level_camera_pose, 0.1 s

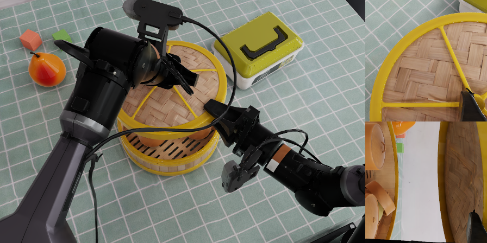R 52 593 358, -77 -1 64, 1 -100 -1, 16. L -31 548 416, 21 81 54, 93 0 -36, 21. Camera 772, 0 87 49, 100 0 0
R513648339423499564501400499016 L492637354521581554593500464021

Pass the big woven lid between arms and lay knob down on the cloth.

R513647339423499564501400500000 L492635353522580556593499464060
